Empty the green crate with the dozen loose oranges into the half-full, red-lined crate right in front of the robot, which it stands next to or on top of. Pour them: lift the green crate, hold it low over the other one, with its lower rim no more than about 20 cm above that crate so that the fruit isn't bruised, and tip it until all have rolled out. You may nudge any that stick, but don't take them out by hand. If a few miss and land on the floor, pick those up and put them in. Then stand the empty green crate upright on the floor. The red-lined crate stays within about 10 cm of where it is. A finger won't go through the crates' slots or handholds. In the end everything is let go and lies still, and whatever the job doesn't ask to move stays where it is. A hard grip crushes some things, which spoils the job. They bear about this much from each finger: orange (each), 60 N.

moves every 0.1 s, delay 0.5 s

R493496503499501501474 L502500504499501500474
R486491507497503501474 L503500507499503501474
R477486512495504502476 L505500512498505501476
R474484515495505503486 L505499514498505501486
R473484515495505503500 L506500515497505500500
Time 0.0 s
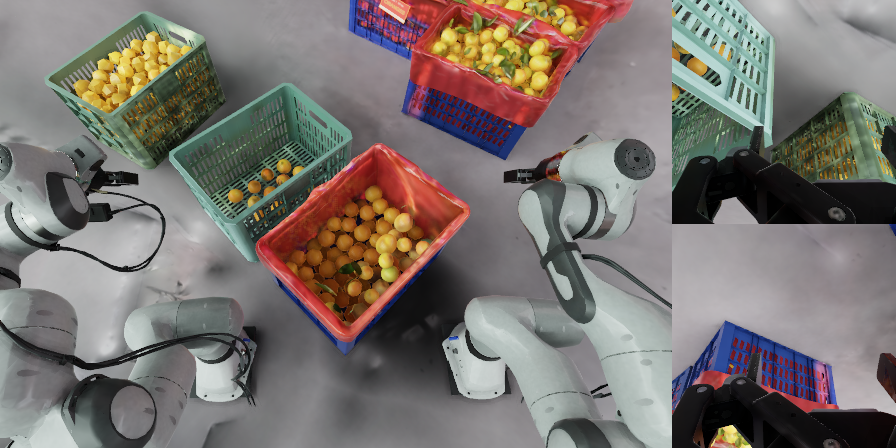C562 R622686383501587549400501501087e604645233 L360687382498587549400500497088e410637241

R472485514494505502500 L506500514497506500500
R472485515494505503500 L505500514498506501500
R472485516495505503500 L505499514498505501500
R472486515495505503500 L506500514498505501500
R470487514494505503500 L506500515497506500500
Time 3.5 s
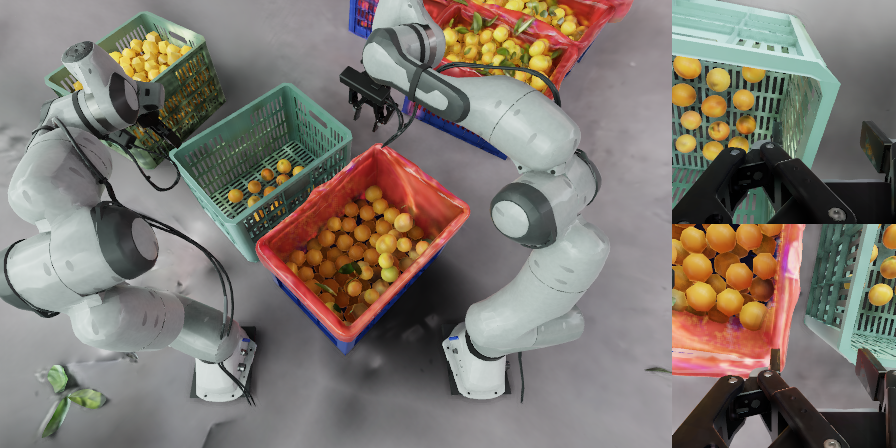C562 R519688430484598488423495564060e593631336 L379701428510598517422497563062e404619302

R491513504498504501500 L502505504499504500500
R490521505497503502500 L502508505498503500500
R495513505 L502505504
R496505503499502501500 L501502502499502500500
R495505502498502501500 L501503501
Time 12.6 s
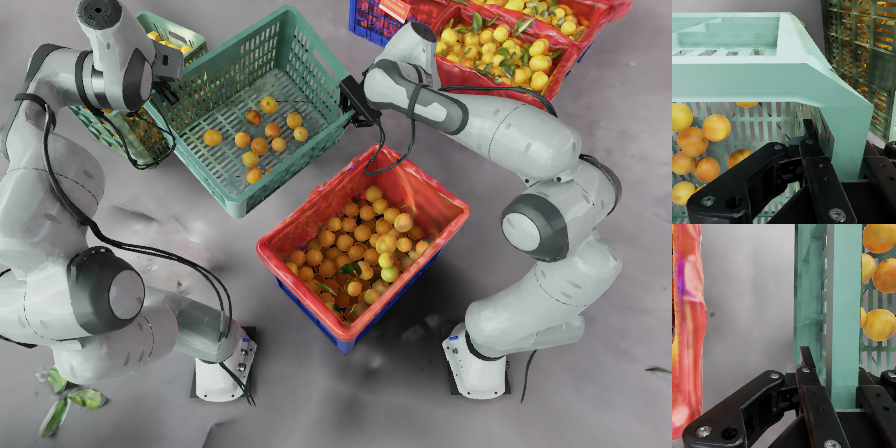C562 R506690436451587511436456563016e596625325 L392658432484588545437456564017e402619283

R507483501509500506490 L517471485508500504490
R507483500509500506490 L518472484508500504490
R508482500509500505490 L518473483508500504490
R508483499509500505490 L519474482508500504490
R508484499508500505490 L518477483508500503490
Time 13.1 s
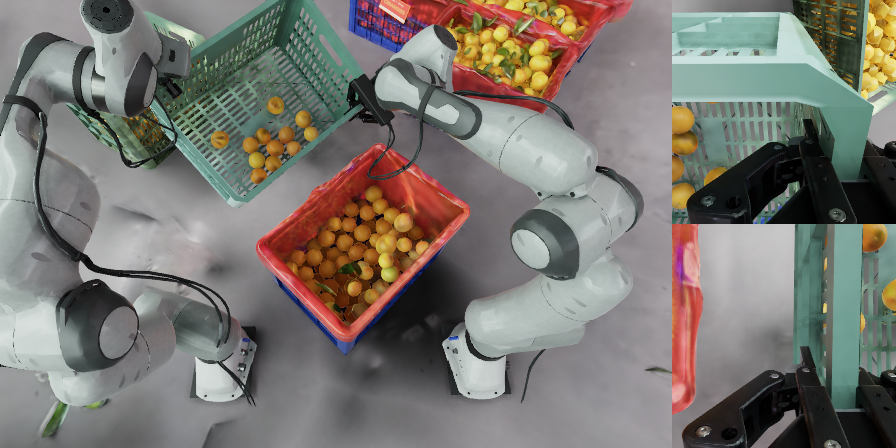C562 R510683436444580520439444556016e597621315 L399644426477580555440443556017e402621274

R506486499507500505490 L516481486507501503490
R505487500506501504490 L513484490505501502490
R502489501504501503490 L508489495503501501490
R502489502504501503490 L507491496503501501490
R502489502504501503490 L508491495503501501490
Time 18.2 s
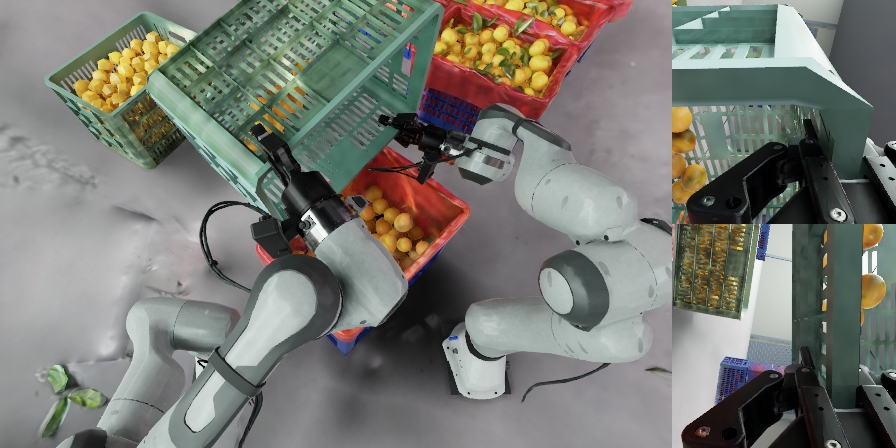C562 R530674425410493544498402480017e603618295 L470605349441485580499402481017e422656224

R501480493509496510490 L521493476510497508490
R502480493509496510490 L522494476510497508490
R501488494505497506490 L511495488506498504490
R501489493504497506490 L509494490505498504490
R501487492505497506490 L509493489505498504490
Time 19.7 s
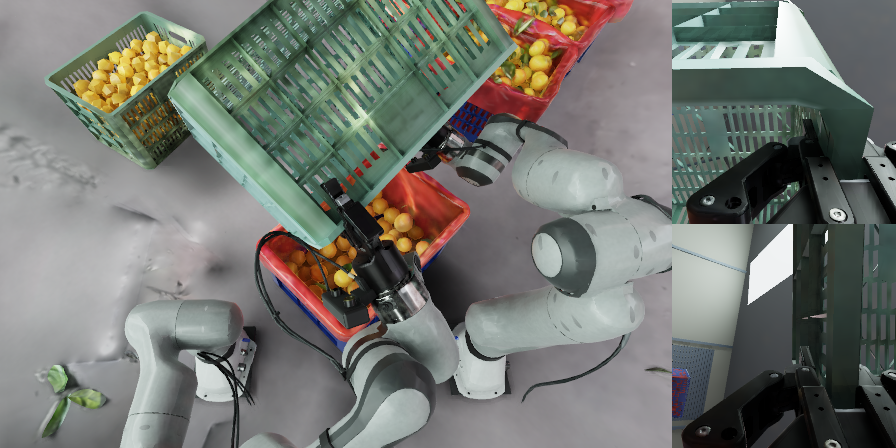C562 R532657423416454529529418451017e604619306 L497602323448444565530417452017e434673219

R501498493501497503490 L498497498
R500500494500498502490 L496496501
R501501494 L495496502
R501501494 L495496502
R501501494 L495496502
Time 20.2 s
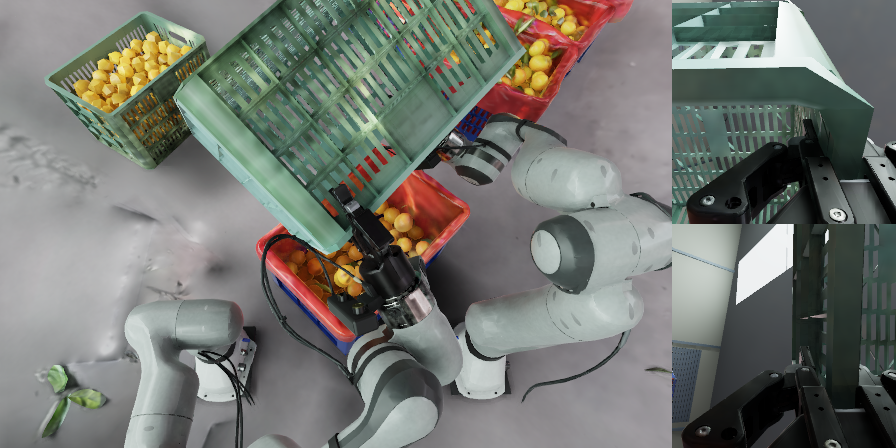C562 R532654422417450526531420448017e604619307 L500602321449440562533420450017e436675219

R501500494 L495496502
R501499494 L495497501
R500499494 L496497501
R500500495 L496498501
R500500495 L496498502
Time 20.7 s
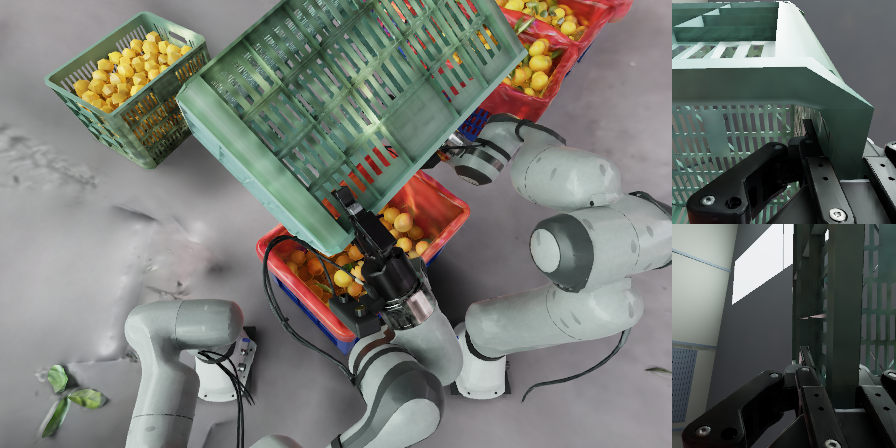C562 R532655422418450527532421448017e604619307 L500602320449440562533420449017e436675218

R499503497498498499490 L490496507498500498490
R497507499496499497490 L484495513496500497490
R494510501494500495490 L477493521494500496490
R492511502493500494490 L474493523493500495490
R491512502492500494490 L473494525493500495490
R492512502492500494490 L473495525493501495490
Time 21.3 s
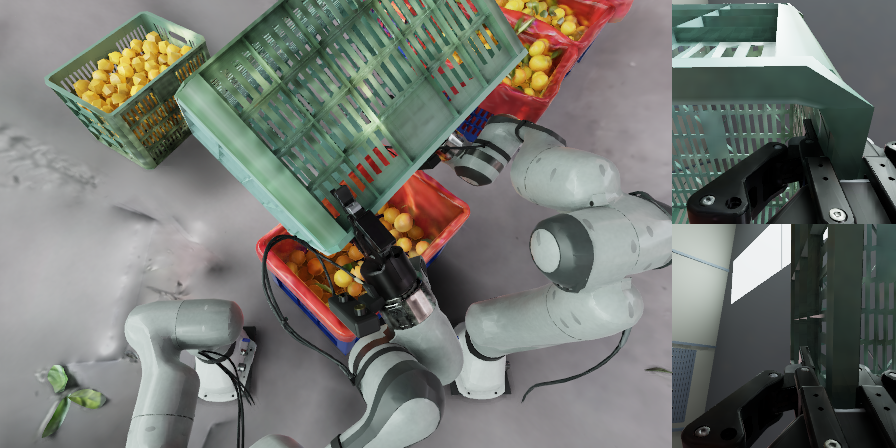C562 R532654422418449526533420449018e604619307 L499601321448441562532420450017e435674219

R493510502493500494490 L474496525493501495490
R493510502492500494490 L474497525493500495490
R493510502492500494490 L475498525493500495490
R493510502493500495490 L475499526494501496490
R492510502493500495490 L475500526494501496490
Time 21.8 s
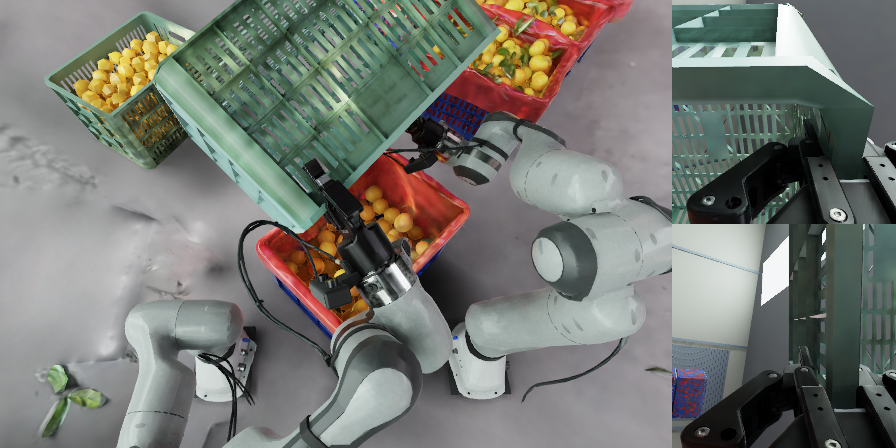C562 R528660425414462534523412459018e604619304 L487599332444455570521411460017e431668220

R492510502493500494490 L475501526493500496490
R493510502493500494490 L475501526493500495490
R493509502493500494490 L476502526494500496490
R493509502493500494490 L476504526494501496490
R493509502493500494490 L476504525494501496490
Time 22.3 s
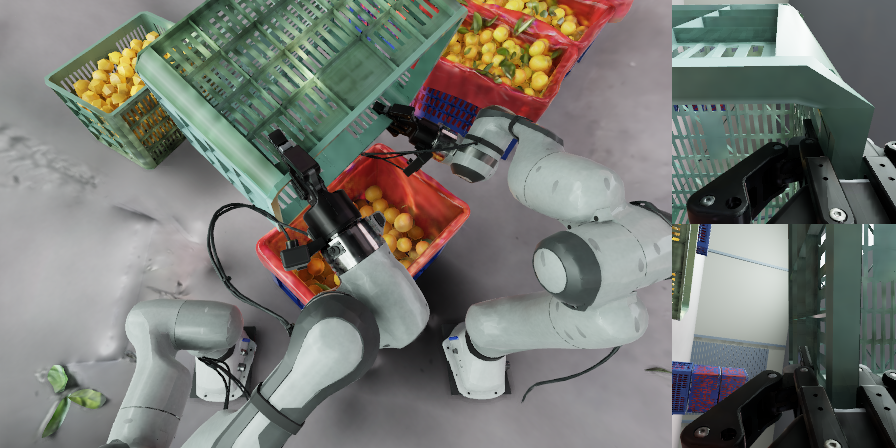C562 R524667427411476540512405471019e603618301 L473598345442471576510405472017e426661222

R493509502493500495490 L477504525494501496490
R493509501493500495490 L478505526494501496490
R493509502493499495490 L478506526494500496490
R493508502493499495490 L477506526494500496490
R492508502493499495490 L477507526494500496490
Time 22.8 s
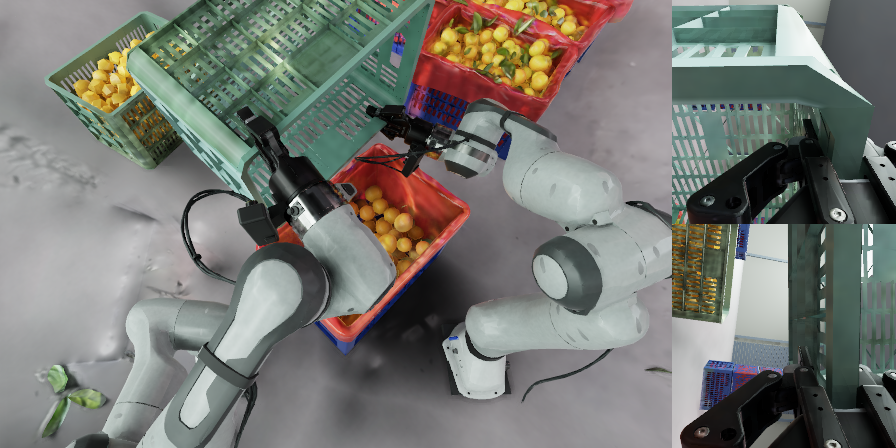C562 R521672430410492544501401484019e602618301 L460600357441488580499401485017e422655225

R492507502493500495490 L477507526494501496490
R493506502494500495490 L477508525494501496490
R493506502494500495490 L478509525494501496490
R494507503493500495490 L479511525494501496490
R493506504493500495490 L479511525494500496490
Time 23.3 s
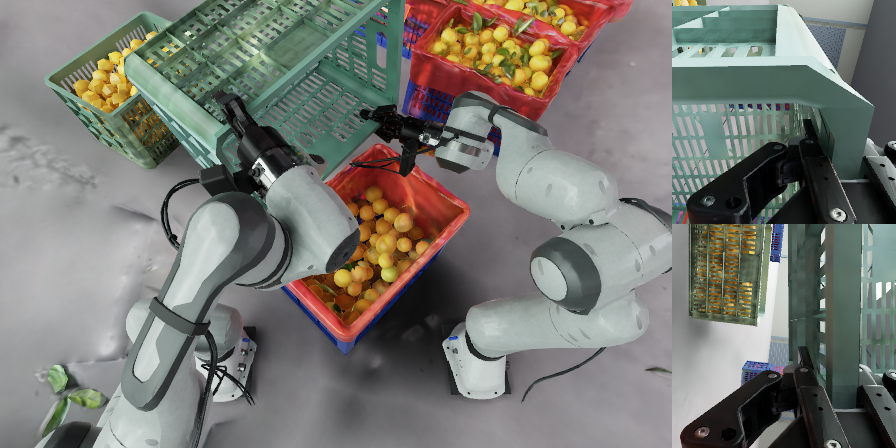C562 R517679432411507545490401497019e601618302 L448604370442504581489401497017e418649229

R493505504493500495490 L479511525494501496490
R493505503494500495490 L479511525494501496490
R494505503494500495490 L480512525494501496490
R494505504494500495490 L481514524494501496490
R494505504493500495490 L481514523494500496490
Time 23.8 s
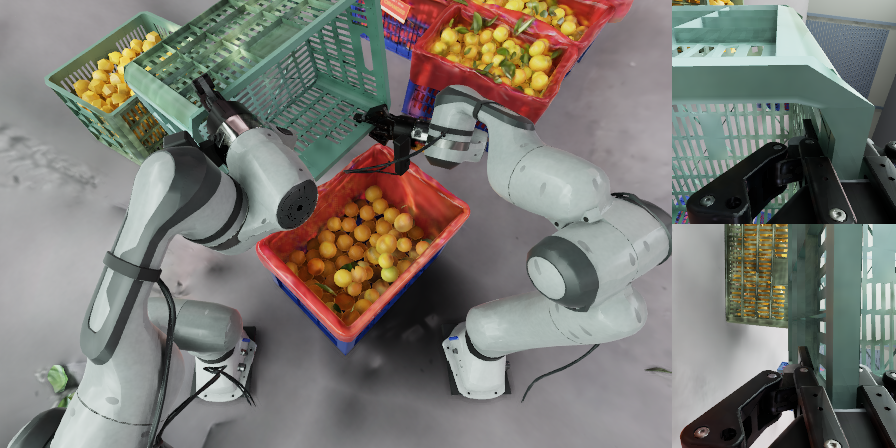C562 R514684433413522545480402509019e600619304 L436610382445521581479403510017e415643234

R493504503493500495490 L480514523494501496490
R494504504494500495490 L481515523494501496490
R494504504494500494490 L482515523494501496490
R495504504494501494490 L483516523494500496490
R495503504494501494490 L483516523494501496490
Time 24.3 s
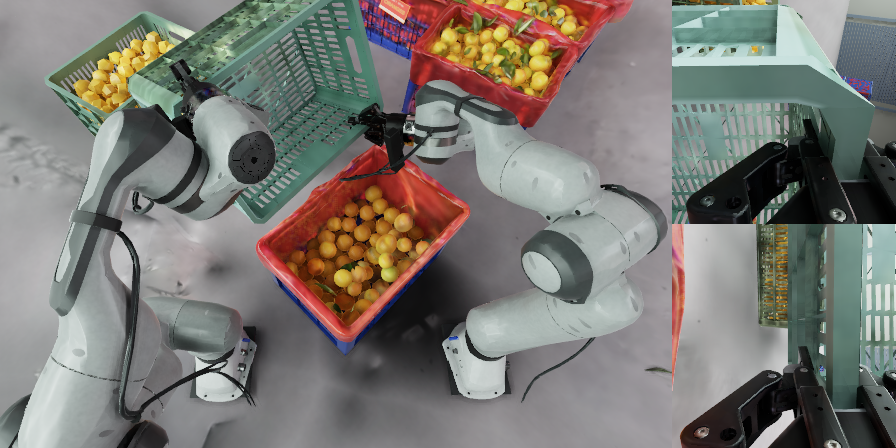C562 R510689434416536542471407522019e598619308 L425618394449536578469408522017e412637241

R495504504494501494490 L483518522494501496490
R494505505494500494490 L483519521494501496490
R495504505495501495490 L485519520494501496490
R496503505495501495490 L486519520494501496490
R496503505495501494490 L485521519494501495490
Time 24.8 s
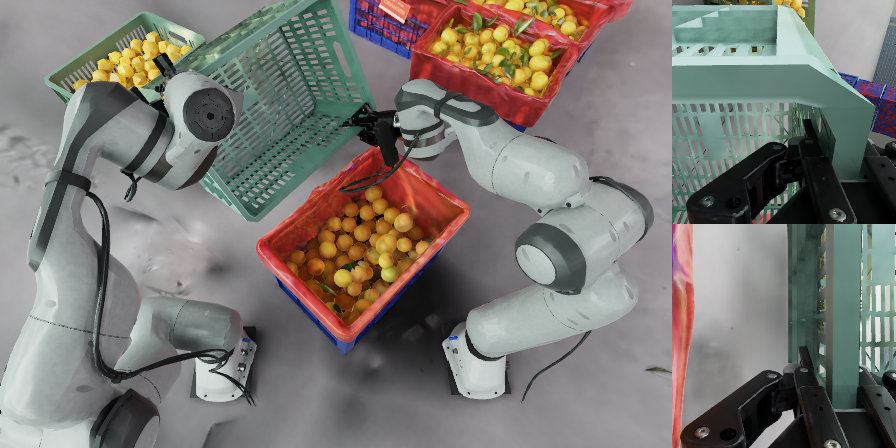C562 R507694435421549537462414534019e596621312 L414628405454551573460415534017e410632248

R495503506495501494490 L485521519494501495490
R495504506495501494490 L486522519494501496490
R496504506495501495490 L487522519494501496490
R496503507495501494490 L488523518494501495490
R496503506495501494490 L487523517494501495490
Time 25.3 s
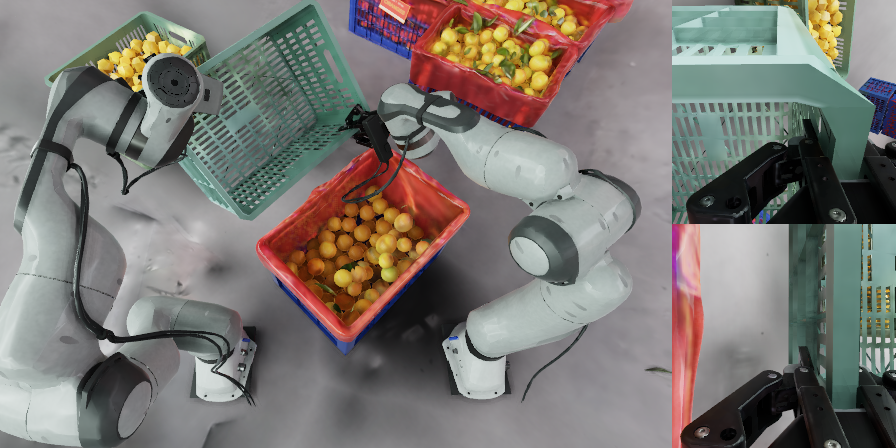C562 R504700436427561530453423544019e595622316 L404640414460564566452424545017e407627257

R495503506495501494490 L487523516494501495490
R496504507495501495490 L489523517494501496490
R496504507495500495490 L489525516494501495490
R496503507496500495490 L489525516494500495490
R496502506496501494490 L489526514495500495490
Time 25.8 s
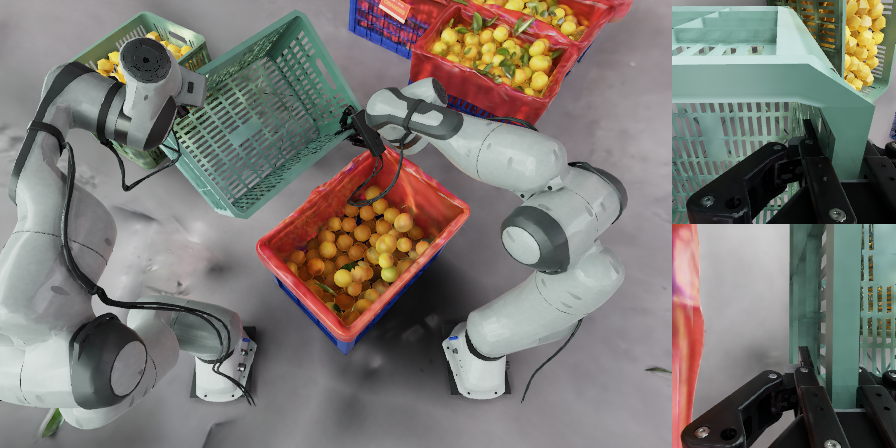C562 R502705436434572521446435554018e593624322 L396654422468576557445436554017e405623267

R496502506495501494490 L489526514495501495490
R496502506495501494490 L490528513494501495490
R496502508496501495490 L491528513494501495490
R497502508496501495490 L493528512494501495490
R497502507496500495490 L493529510493500495490
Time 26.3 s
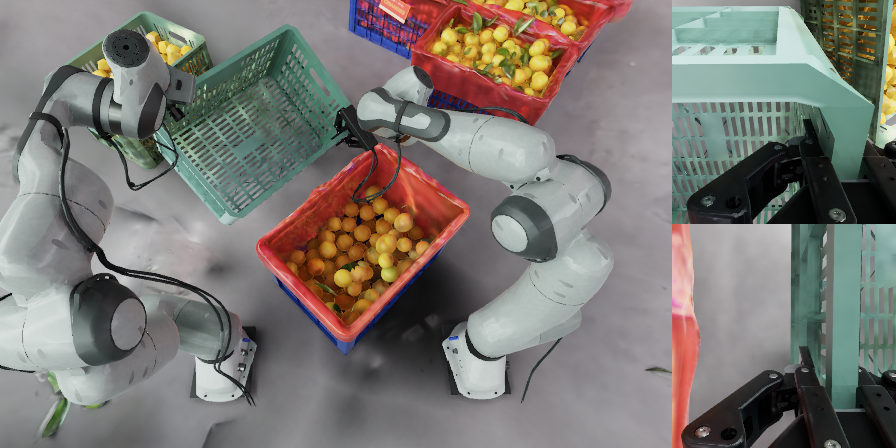C562 R500711436442581512440448561017e591627328 L389669429476585547440449561017e404620278

R497502506496500495490 L493530509493500494490
R497502506496500494490 L494529509493500494490
R497501507496500494490 L494531507493500494490
R497501507495500494490 L495530507493500494490
R498502506495501494490 L497530506493501494490
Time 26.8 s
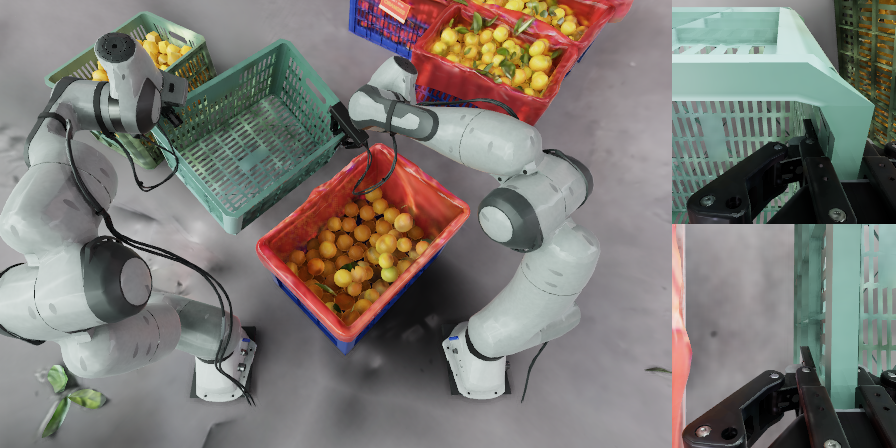C562 R499716436452588501435464567016e588631334 L384685433486592536435464567017e405619291

R498501506495501494490 L497530506493501493490
R498502506495500494490 L498530504493501494490
R499503506495500494490 L500531503493500494490
R499501507499500497490 L501517502496500496490
R499501506500500497490 L502514502498501497490
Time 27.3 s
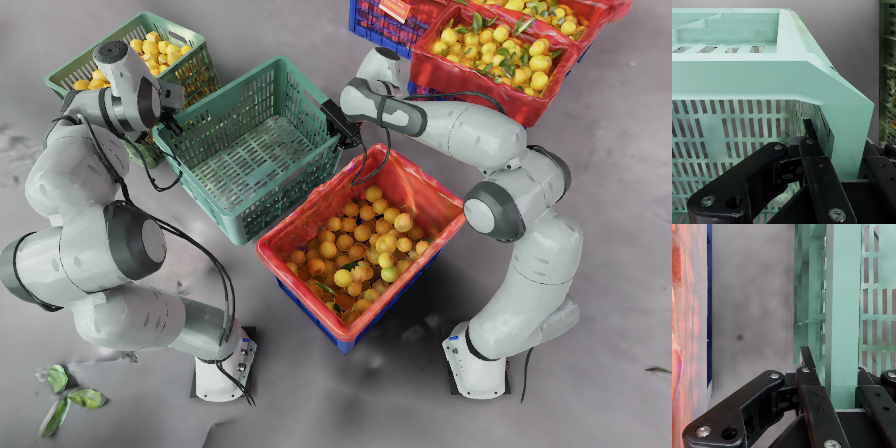C562 R498719435463592488432482571016e584637341 L380703436497597523432481571017e407619305

R499501505500500497490 L502515500497500497490
R500504504498500497490 L503521499496500496490
R499503507 L502511503
R499501507 L502505502
R499502505502500499490 L502506500500500499490
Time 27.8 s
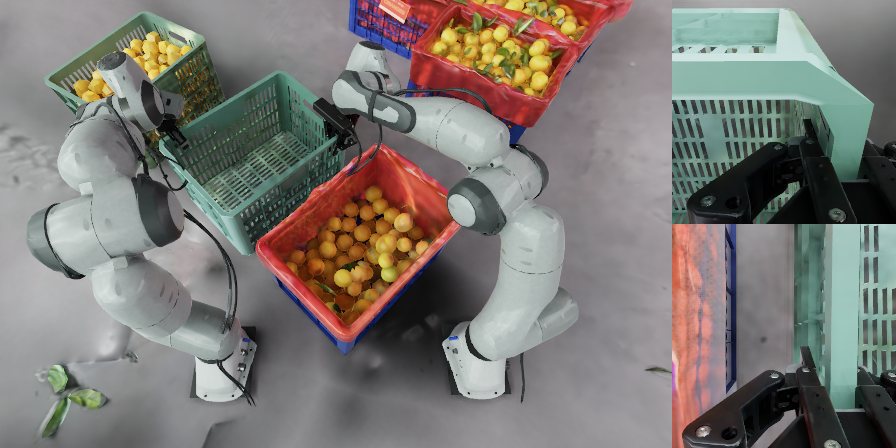C562 R498722434471594480431494572016e580644347 L379716437506599514431494572017e410621317

R499505505 L502511500
R499505506 L502509502500500499490
R499504507 L502506502
R499503506502500500490 L503506501499500499490
R499504506 L502507501
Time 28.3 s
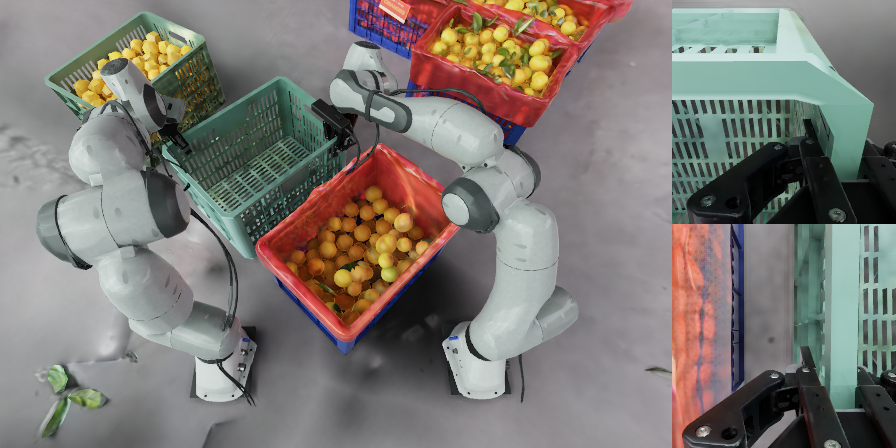C562 R498724434475594476431500572016e579646349 L380723436509599510431499572017e410623321

R499504506 L502507501
R500502507 L503504501
R500502507 L503503501
R500502507 L503503501
R500502507 L503503501
